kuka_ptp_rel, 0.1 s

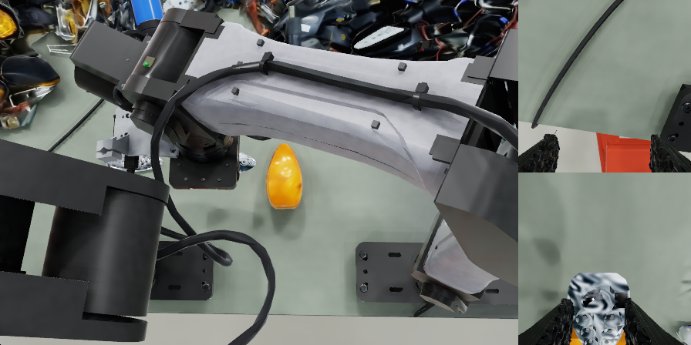R joints 65 95 67 -61 -1 -26, 121 81 86, -2 3 -100, 100 -1 -2, 32. L joints 84 68 47 -69 0 73, 18 355 98, 0 0 -100, 16 -99 0, 55. Camera -36 2 704, 22 4 -97, 1 -100 -4

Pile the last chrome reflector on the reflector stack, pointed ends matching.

R: PTP_REL {A1 0.64, A2 4.38, A3 5.81, A4 -0.91, A5 -0.18, A6 1.40}
R: GRIP(29.8)
L: GRIP(56.1)
